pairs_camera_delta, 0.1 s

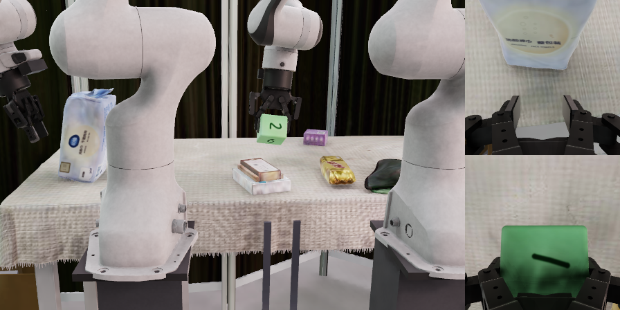R 104 -69 1333, -11 99 12, 99 10 9, 64. L -471 -53 1213, 37 90 22, -4 26 -97, 43. Camera 375, 0 -97 -26

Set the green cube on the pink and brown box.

R: position x=-6 y=+3 z=-27 rotation rx=-9.0 ry=+2.7 rz=+1.3 grip=-40 | L: position x=+0 y=+0 z=+0 grip=-1
